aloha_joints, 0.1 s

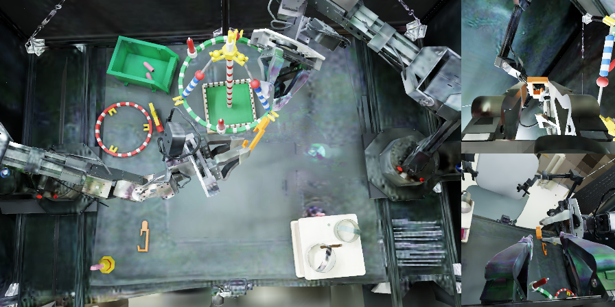R joints -42 11 -16 77 113 -129, 85 -77 405, -92 30 -26, 11 82 56, 33. L joints -17 -8 29 114 42 -155, 1 -15 339, 38 -93 -1, 77 32 -55, 27. Camera -165 19 1052, 21 -1 -98, -4 -100 0
[-0.291, -0.146, 0.513, 1.985, 0.740, -2.702, 0.44, -0.738, 0.199, -0.281, 1.341, 1.965, -2.260, 0.54]

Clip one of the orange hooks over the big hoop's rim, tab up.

[-0.290, -0.150, 0.479, 2.020, 0.721, -2.699, 0.00, -0.735, 0.195, -0.286, 1.339, 1.969, -2.261, 0.57]
